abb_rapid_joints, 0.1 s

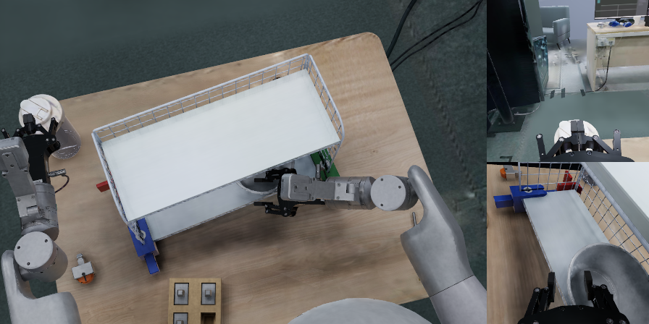R joints -4 14 -10 -95 -21 0 59, 393 -36 119, 36 78 -51, 93 -26 26, 37. L joints -2 21 -1 -89 -20 9 -3, 587 338 246, 99 -1 -14, -1 -100 0, 0. Camera 110 77 1217, 30 -8 -95, -25 -97 0
T_ROB_R: MoveAbsJ [-4.4,13.9,-9.9,-94.7,-21.1,0.5,59.1], vmax, fine, tool0;
T_ROB_R: g_MoveTo 36.8;
T_ROB_L: MoveAbsJ [-2.3,20.5,-1.1,-88.8,-20.2,9.5,-2.6], vmax, fine, tool0;
T_ROB_L: g_MoveTo 0.0;

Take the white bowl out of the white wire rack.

T_ROB_R: MoveAbsJ [-3.6,13.5,-10.4,-92.9,-21.4,-0.4,58.4], vmax, fine, tool0;
T_ROB_R: g_MoveTo 35.7;
